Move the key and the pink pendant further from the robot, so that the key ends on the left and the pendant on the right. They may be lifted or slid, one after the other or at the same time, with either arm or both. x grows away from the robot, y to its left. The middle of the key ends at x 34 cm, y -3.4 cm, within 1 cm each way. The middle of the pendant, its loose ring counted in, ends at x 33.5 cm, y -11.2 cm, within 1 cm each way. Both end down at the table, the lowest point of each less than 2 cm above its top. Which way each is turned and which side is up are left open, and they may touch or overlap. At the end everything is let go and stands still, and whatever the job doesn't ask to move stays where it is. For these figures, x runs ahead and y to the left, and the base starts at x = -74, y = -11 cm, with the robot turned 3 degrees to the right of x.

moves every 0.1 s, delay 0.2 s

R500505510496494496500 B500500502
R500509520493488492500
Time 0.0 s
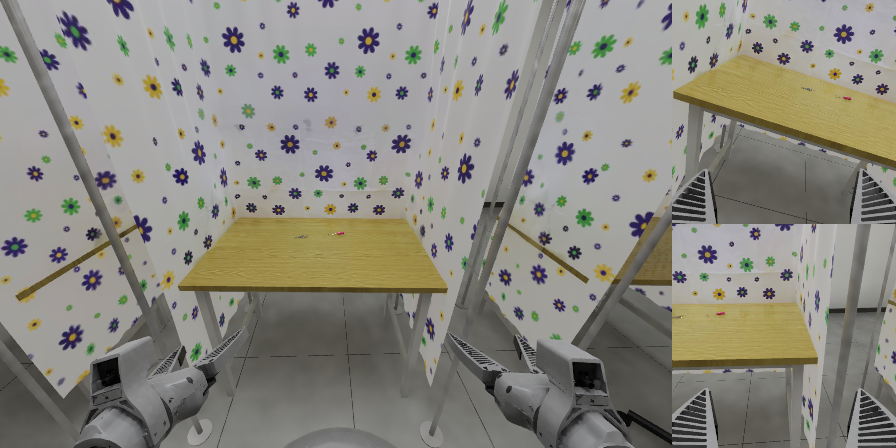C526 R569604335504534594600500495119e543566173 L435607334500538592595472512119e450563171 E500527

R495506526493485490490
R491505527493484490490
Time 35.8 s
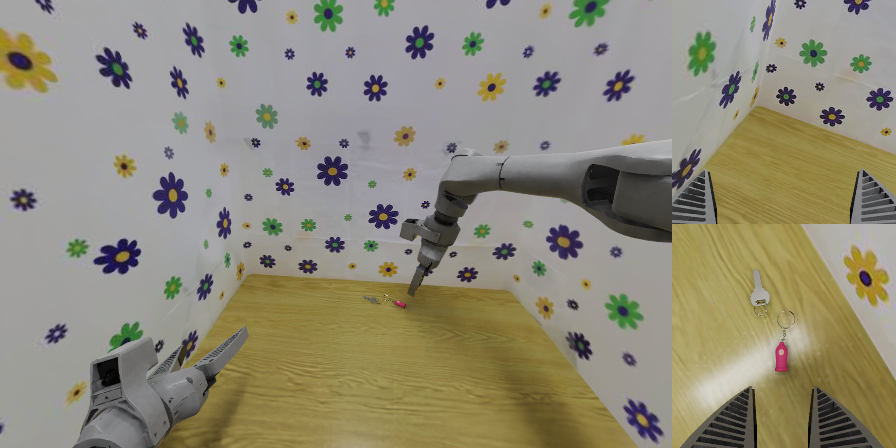C526 R557626396486599509557500582049e592530315 L435607334500538592595472512119e450563171 E500527

R503499500
R503499500
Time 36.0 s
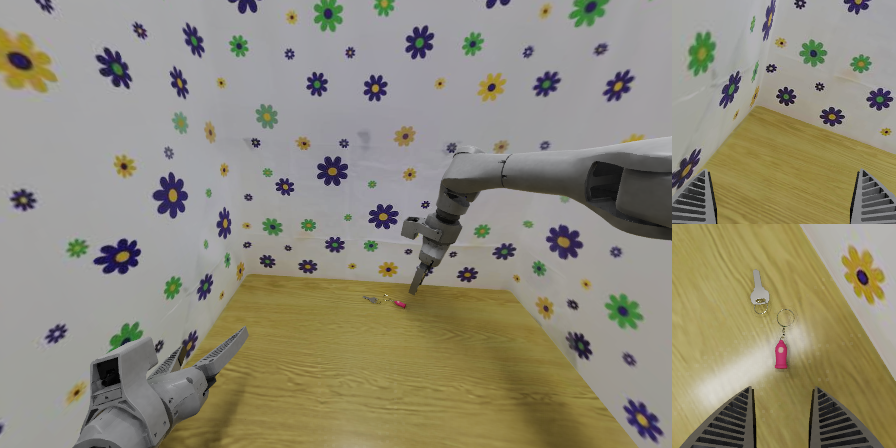C526 R557625396487599509558500582049e592530315 L435607334500538592595472512119e450563171 E500527

R503499500
R502499501
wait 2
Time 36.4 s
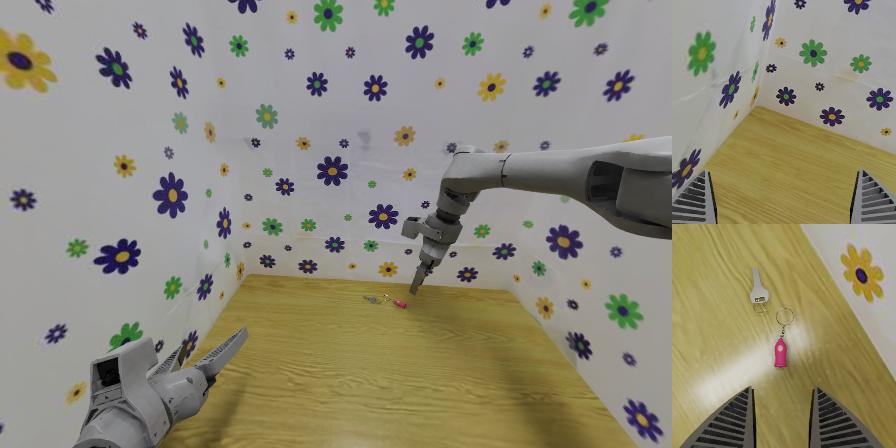C526 R557625396487599509558500582049e592530315 L435607334500538592595472512119e450563171 E500527

hold
hold
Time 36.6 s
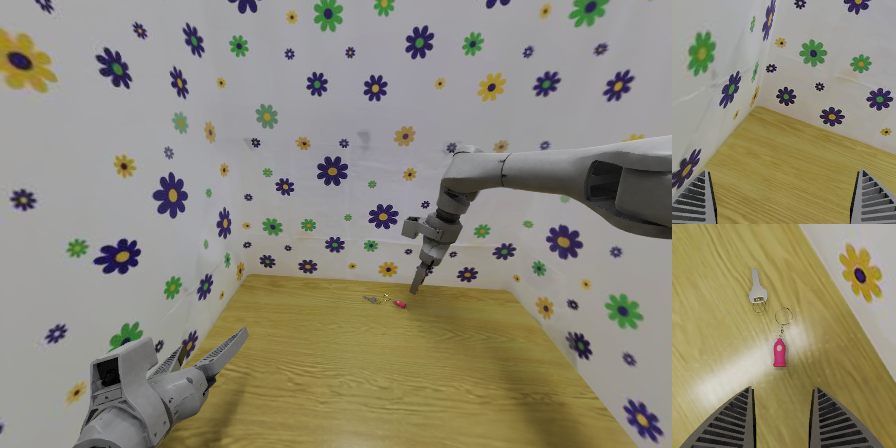C526 R557625396487599509558500582049e592530315 L435607334500538592595472512119e450563171 E500527

hold
hold
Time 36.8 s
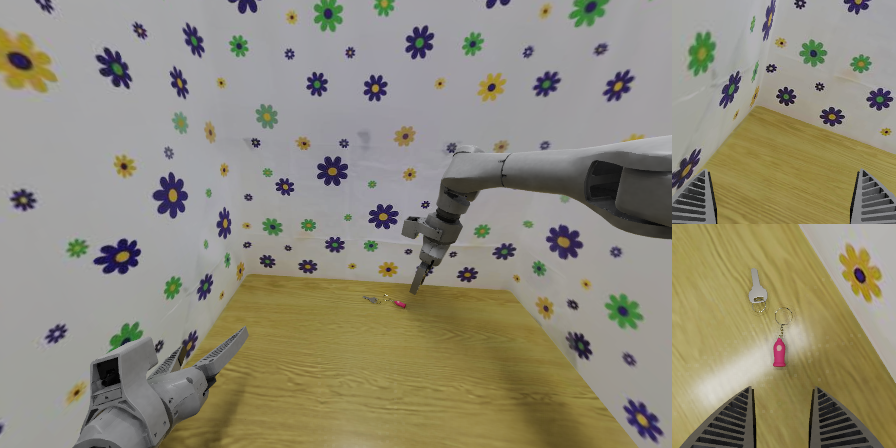C526 R557625396487599509558500582049e592530315 L435607334500538592595472512119e450563171 E500527

hold
hold
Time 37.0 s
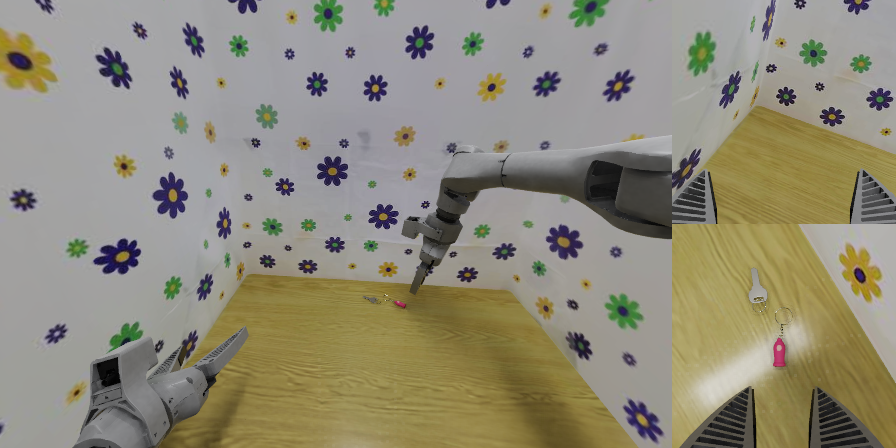C526 R557625396487599509558500582049e592530315 L435607334500538592595472512119e450563171 E500527

hold
hold
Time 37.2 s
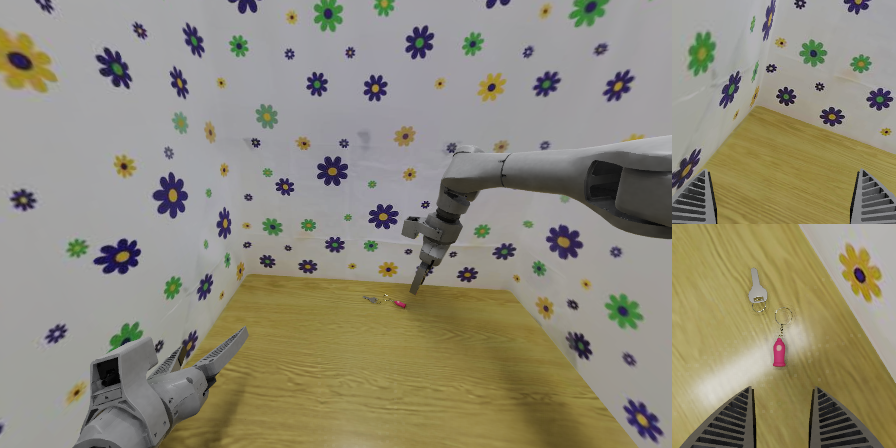C526 R557625396487599509558500582049e592530315 L435607334500538592595472512119e450563171 E500527

hold
hold
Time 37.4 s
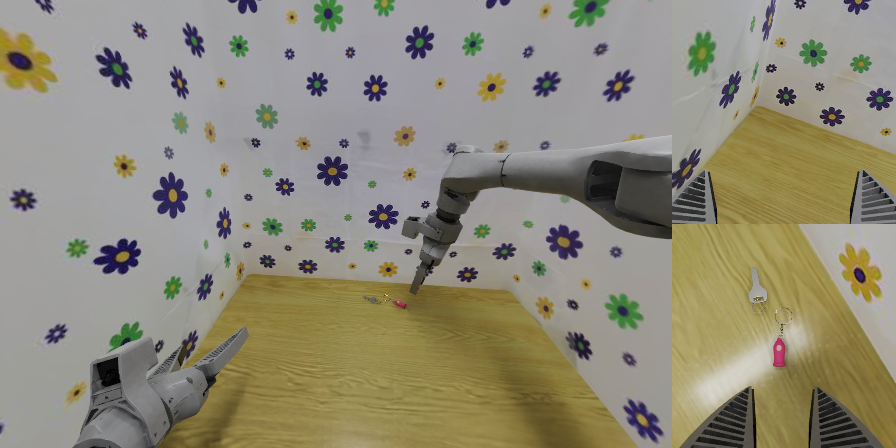C526 R557625396487599509558500582049e592530315 L435607334500538592595472512119e450563171 E500527

hold
hold
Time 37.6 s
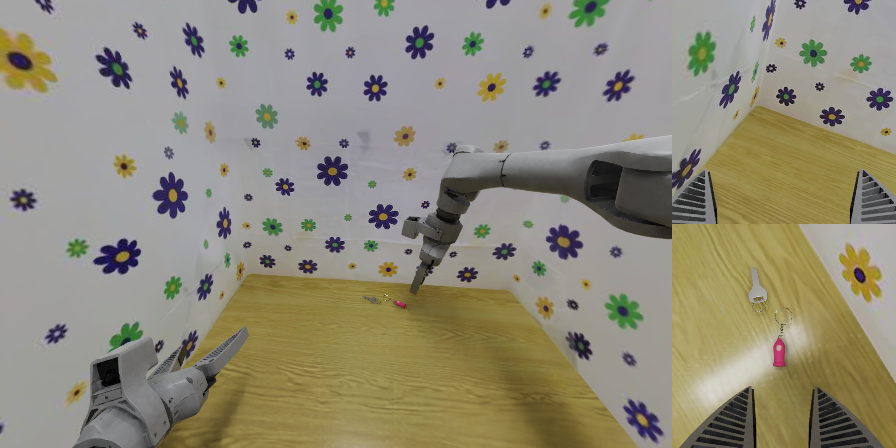C526 R557625396487599509558500582049e592530315 L435607334500538592595472512119e450563171 E500527

done
